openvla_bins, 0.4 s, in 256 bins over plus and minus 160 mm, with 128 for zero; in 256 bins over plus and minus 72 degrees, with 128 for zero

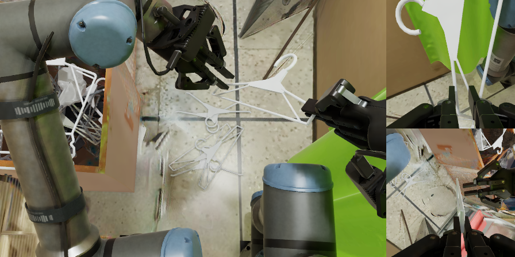R 174 -29 496, -45 -23 86, -64 -59 -49, 5. L 59 -94 657, 68 43 59, -45 89 -13, 18. Camera 1211, -2 -30 -95

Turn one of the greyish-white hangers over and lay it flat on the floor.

129 129 129 91 109 201 1 113 139 118 145 149 140 52
